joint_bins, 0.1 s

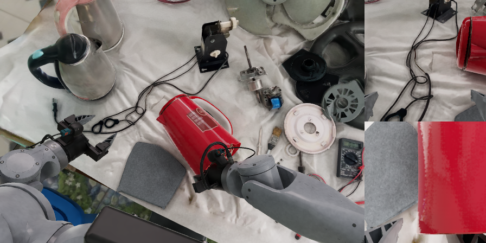R joints -41 -39 -10 -115 86 34 -18, 225 -13 108, 2 49 -87, 72 -62 -33, 35. L joints 164 -36 -104 -122 -41 -5 4, 249 284 160, 77 -25 -59, -30 -95 1, 83. Camera 97 -5 942, 30 11 -95, 34 -94 0

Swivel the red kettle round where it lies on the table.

128 127 128 129 128 128 128 106 128 128 128 128 128 128 128 255
